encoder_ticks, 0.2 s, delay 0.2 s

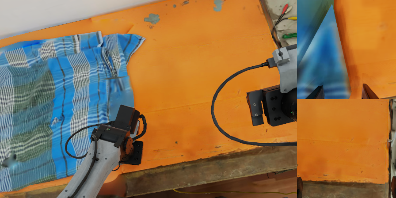R joints -12 77 99 -83 -6 -12, 277 -272 315, 49 -1 -87, 2 -100 2, 98. L joints -28 102 63 -54 0 -10, 256 96 27, -5 3 -100, -31 -95 -1, 40. Camera 151 -38 858, 31 4 -95, -21 -97 -11
1911,2918,3174,1100,1982,1911,98,1734,3210,2761,1437,2045,1937,40

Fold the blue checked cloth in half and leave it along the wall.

1911,2918,3174,1100,1982,1911,98,1736,3230,2736,1511,2042,1933,0
